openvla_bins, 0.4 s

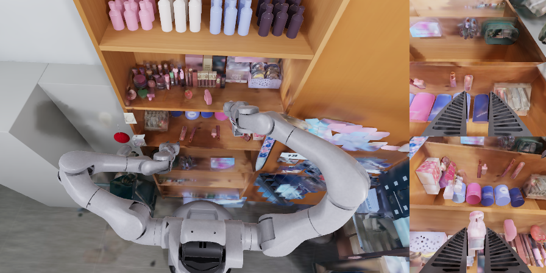R 121 -145 1067, -6 -27 96, -100 4 -5, 33. L -183 39 1316, 2 -24 97, -100 -5 0, 43. Camera 1270, 2 -52 -85

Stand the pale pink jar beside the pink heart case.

122 112 131 132 127 123 59 128 128 128 128 128 128 95
